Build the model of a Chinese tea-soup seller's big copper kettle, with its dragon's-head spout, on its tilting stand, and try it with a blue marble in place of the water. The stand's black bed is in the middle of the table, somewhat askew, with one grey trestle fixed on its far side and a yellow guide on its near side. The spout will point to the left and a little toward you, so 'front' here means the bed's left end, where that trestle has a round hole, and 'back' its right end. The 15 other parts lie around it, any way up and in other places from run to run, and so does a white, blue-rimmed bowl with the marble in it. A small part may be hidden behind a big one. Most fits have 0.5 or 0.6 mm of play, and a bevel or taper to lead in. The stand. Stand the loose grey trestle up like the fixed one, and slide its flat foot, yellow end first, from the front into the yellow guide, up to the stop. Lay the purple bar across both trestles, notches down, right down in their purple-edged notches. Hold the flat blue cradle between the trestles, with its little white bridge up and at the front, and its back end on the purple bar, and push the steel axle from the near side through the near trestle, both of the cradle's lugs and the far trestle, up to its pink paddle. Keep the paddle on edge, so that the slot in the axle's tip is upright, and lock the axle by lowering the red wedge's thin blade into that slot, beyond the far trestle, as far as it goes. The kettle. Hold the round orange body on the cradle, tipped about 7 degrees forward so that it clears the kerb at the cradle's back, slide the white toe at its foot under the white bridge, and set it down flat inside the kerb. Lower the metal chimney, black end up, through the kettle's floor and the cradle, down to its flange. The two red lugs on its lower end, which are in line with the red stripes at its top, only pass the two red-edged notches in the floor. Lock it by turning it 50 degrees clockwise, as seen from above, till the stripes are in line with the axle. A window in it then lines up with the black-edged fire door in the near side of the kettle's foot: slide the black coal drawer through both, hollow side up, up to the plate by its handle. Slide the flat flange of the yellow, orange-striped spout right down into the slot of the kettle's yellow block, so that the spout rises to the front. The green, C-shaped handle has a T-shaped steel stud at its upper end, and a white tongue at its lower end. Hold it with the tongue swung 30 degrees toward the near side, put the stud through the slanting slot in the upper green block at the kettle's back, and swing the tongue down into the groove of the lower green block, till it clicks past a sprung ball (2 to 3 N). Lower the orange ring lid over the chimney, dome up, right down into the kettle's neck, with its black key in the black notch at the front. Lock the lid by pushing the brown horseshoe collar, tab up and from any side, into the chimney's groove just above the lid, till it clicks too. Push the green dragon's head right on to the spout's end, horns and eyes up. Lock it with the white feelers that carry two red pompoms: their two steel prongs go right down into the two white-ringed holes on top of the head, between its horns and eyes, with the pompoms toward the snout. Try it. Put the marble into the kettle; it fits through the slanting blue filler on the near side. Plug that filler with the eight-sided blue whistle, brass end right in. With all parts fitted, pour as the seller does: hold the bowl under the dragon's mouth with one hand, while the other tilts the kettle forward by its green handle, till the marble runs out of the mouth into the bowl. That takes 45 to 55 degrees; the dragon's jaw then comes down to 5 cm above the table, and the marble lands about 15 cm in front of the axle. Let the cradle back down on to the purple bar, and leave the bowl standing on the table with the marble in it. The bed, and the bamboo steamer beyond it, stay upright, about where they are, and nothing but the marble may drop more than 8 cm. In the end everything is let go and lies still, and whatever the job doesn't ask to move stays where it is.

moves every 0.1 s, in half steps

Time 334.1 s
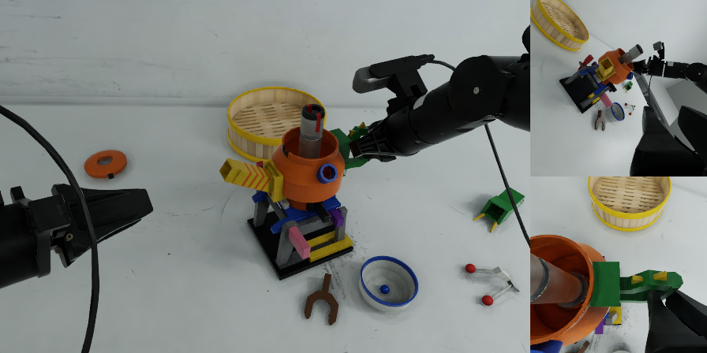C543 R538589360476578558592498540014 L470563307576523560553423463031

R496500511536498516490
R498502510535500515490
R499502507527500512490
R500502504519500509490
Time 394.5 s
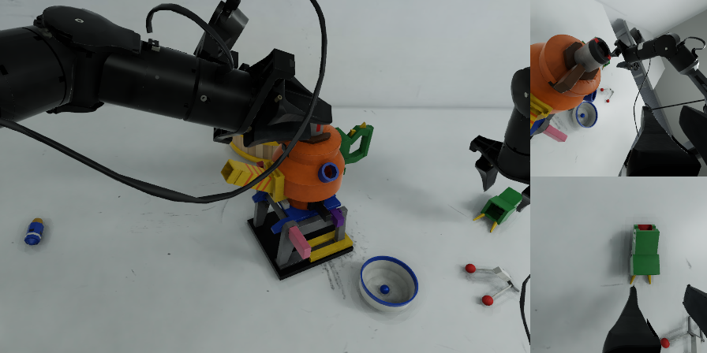C543 R598610357526595516556498417052 L512556331590538519543420459034

R505500515 L528466465457498482500
R504500514 L528468465458498484500
R506502513 L528468465458498484500
R503500512 L517476475471500489500
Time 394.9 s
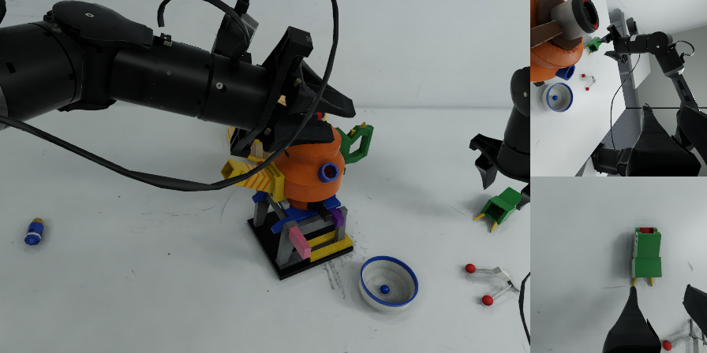C543 R599610358526595517556499417052 L517553326593535514537409481034

R503500507 L516478477473502490500
L514478478474502492500
L517478475474502492500
L511482482481502493500
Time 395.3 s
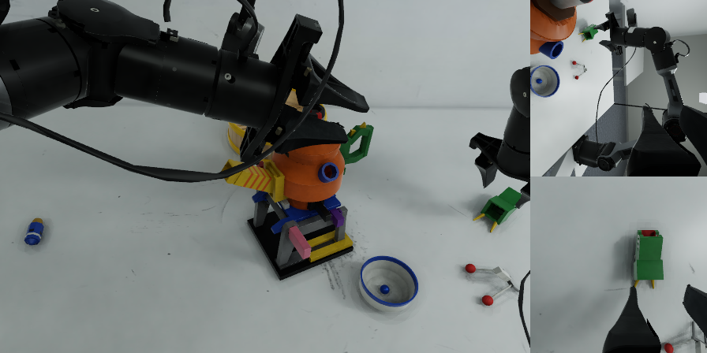C543 R599610359527595518556500417052 L519550323594532510533406497034

L510484482484502494500
L510484482484502494500
L511482482481504493500
L512480479481504493500
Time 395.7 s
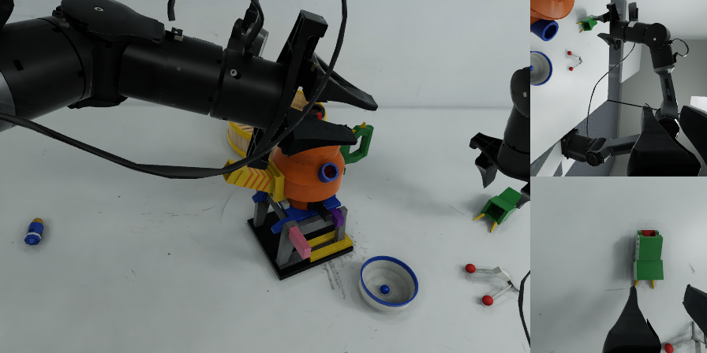C543 R599610359527595518556500417052 L521549322595531507530405506034

L511482482484504494500
L507488486489502496500
L505490491495502498500
L501490493
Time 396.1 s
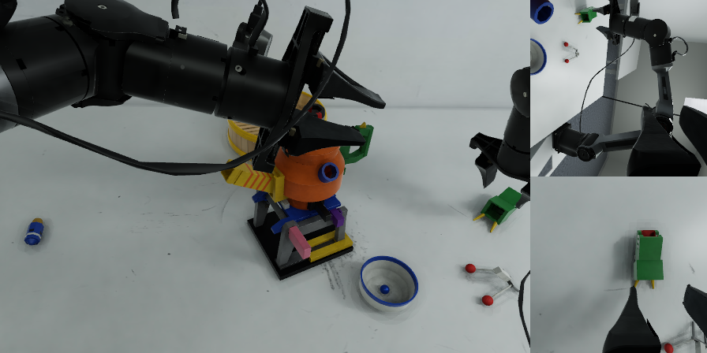C543 R599610359527595518556500417052 L522548320595530506529405512034

L501490493
L502492495
L500494496
L500494496
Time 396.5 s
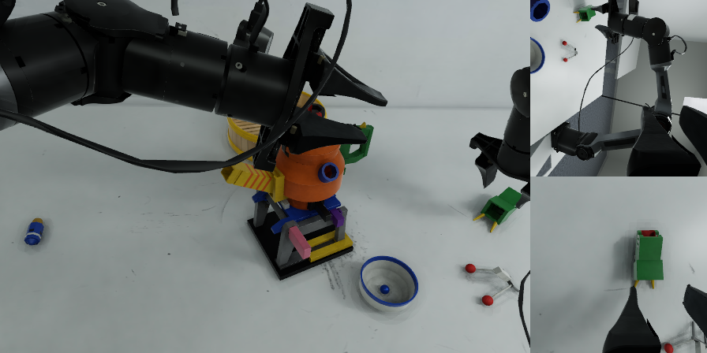C543 R599610359527595518556500417052 L522548320595529505529405512034

L501498497
L499498498
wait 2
R504522505
R510538508
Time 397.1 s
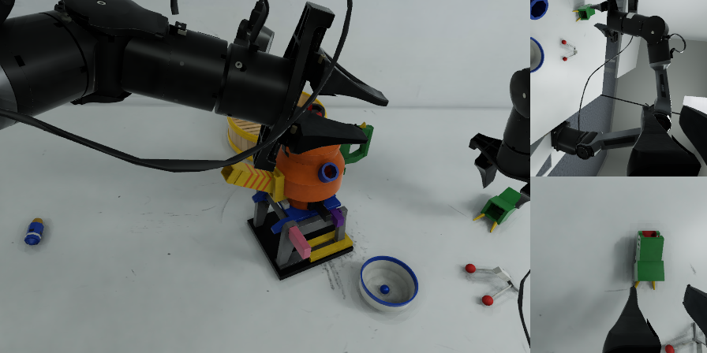C543 R599611360527595518556500417052 L522547320595529505529405512034

R513546509
R510536502
R506532499
R506528499
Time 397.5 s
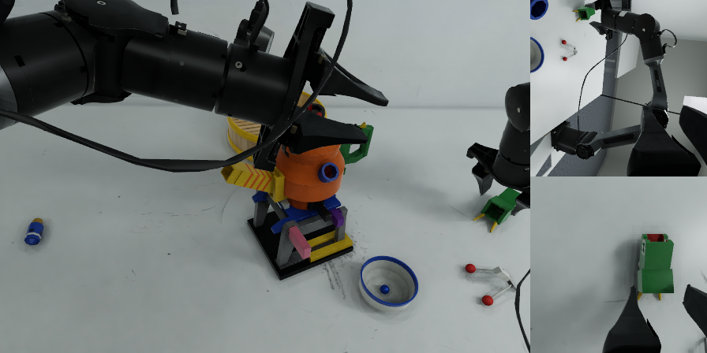C543 R601617361527595518556500417052 L522547320595529505529405512034

R507528501
R506526499
R504522500
R503516497
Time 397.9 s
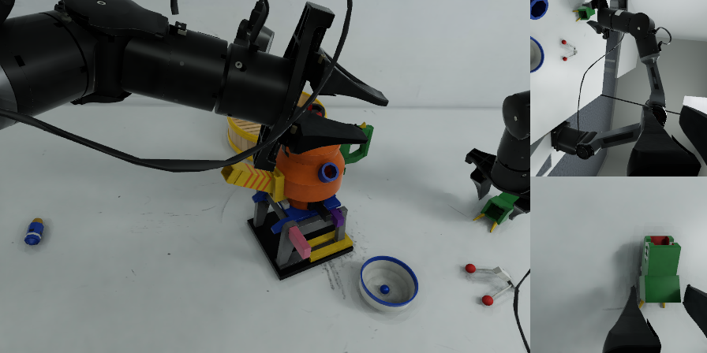C543 R602620362527595518556500417052 L522547320595529505529405512034

R503516497
R504518498
R504520498
R503516497
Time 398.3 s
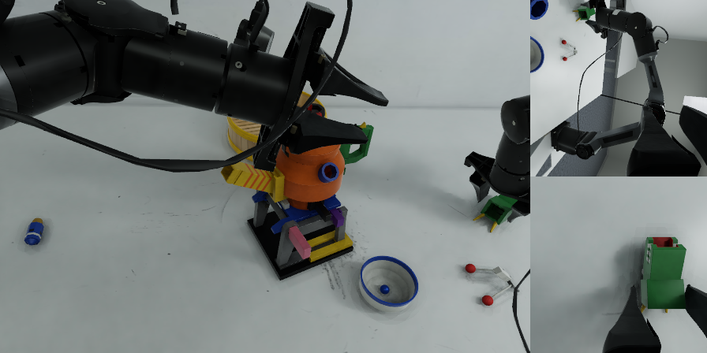C543 R603622362527595519556500417052 L522547320595529505529405512034

R500510496
R500506496
R500506496
R499506494
R499506494
R500504496
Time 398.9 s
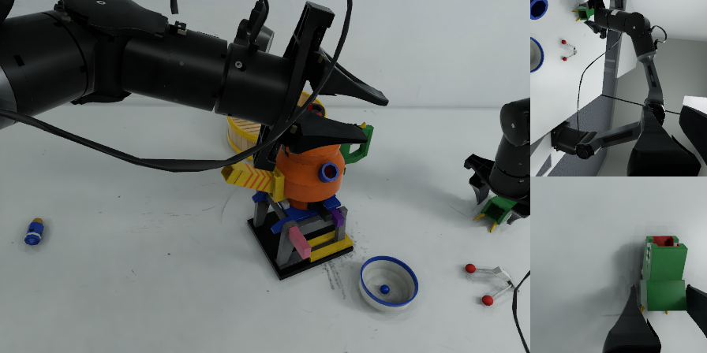C543 R603623362527595518556500417052 L522547320595529505529405512034

hold
hold
hold
R498500501500500500471
R498500501500500500471
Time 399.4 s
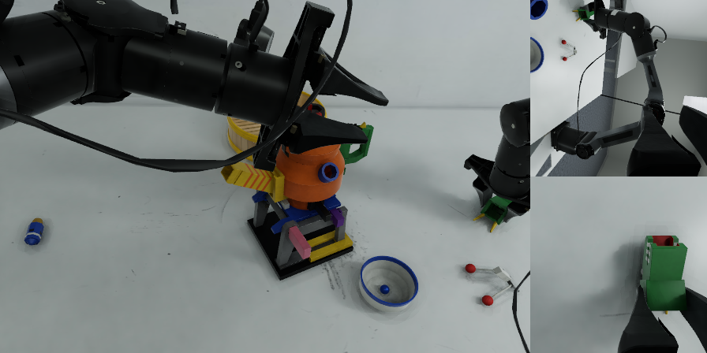C543 R603623361527595518556500417037 L522547320595529505529405512034

R497476499500500500485
R495452498500500500489
R494432496500500500489
R493414499502500499489
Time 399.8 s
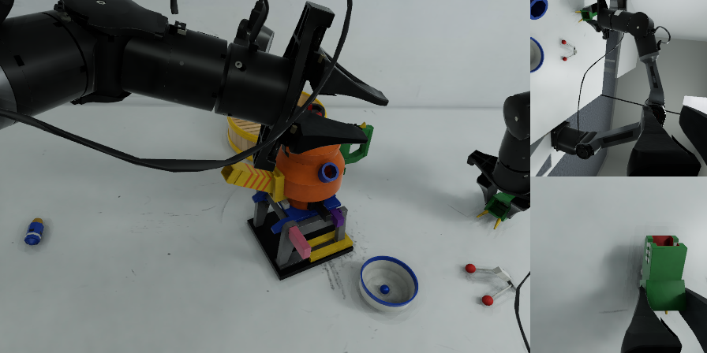C543 R603619361527595517555499417036 L522547320595529505529405512034

R492430502
R492454502
R491474500
R490482502
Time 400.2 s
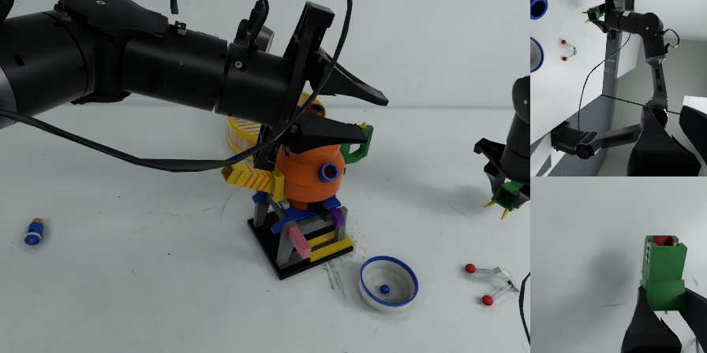C543 R603614361528594517555498416036 L522547320595529505529405512034

R490482502
R488480503
R493482503
R496488502
R496494502
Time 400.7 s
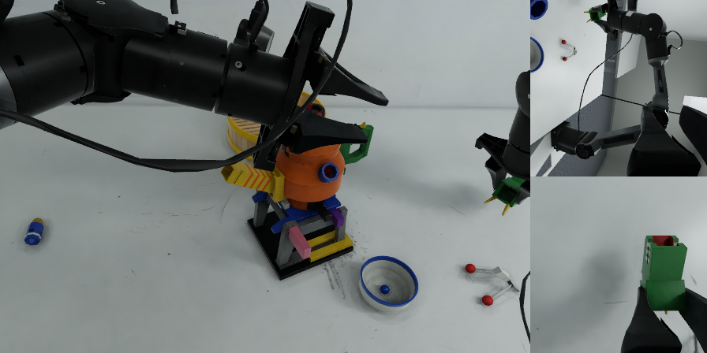C543 R603612361528594518555500417036 L522547320595529505529405512034

hold
hold
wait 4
R502486504505490496490 L529508502500500500513
R502472505509478491490 L558516502499500498513
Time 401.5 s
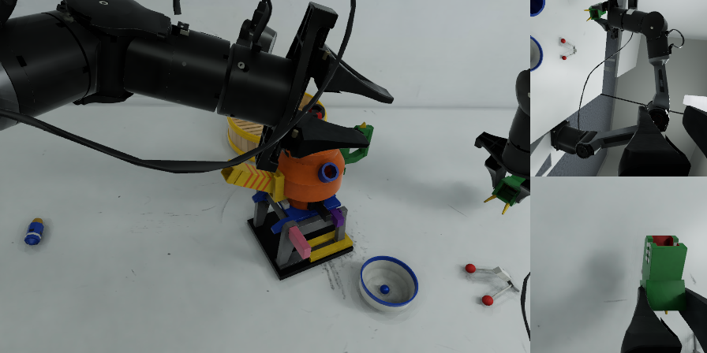C543 R603610361527594519557500418036 L524548319596529504529405511043

R502468505512474488490 L571520505499500498506
R504458509517468484490 L549518511
R508452512519464480490 L526508513
R507444510520460477490 L509502511
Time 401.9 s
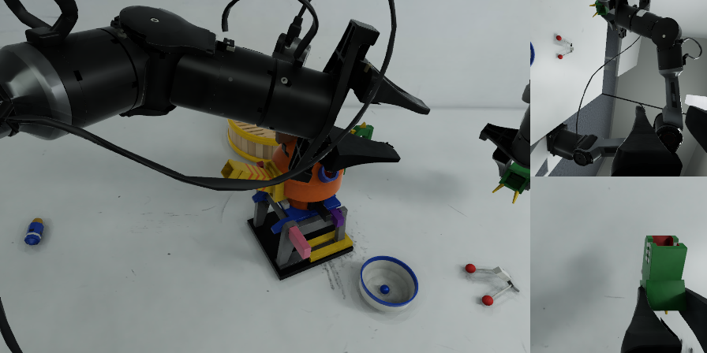C543 R603603362530590532570502429036 L531550319596529503529405512046

R506440508521460475490 L507498510
R502440505523460474490 L506500508
R500442504522460472490 L506500508
R495442502521458473490 L505502506
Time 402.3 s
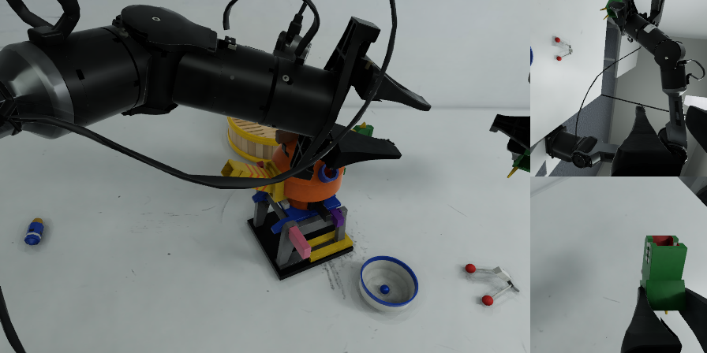C543 R603593362533581549584499446036 L531550320596529504528405512046

R492442502520458471490 L503502503
R487442500520458471490
R483444497522460470490
R480446494522460470490
